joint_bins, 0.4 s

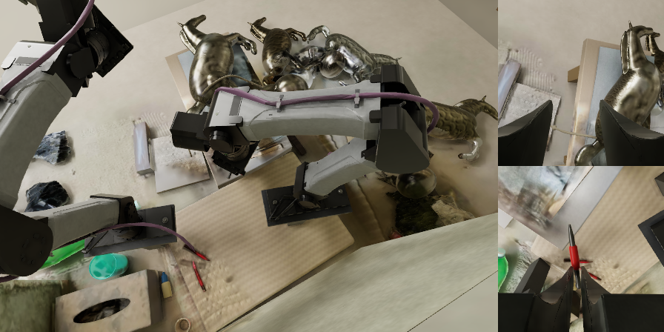R joints 70 73 53 -71 17 109, 84 -48 340, 26 -12 -96, -62 -78 -7, 7. L joints -15 67 62 -29 -18 -39, 347 170 482, 84 10 -54, 35 -85 39, 47. Camera -165 -44 946, 37 -6 -93, -16 -99 0

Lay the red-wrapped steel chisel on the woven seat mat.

170 133 125 132 124 130 0 128 128 128 128 128 128 140
